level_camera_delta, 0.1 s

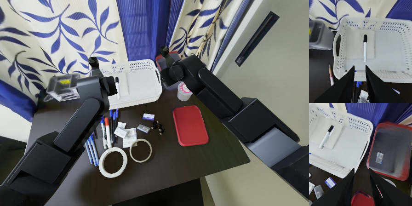R 49 426 377, -34 82 46, 81 1 58, 34. L -201 426 317, -14 82 56, 97 -2 26, 26. Base. Camera 553, 0 86 50, 100 0 0

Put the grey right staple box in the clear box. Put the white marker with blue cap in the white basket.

R489500476503491502499 L494505474502498501496 B500500500
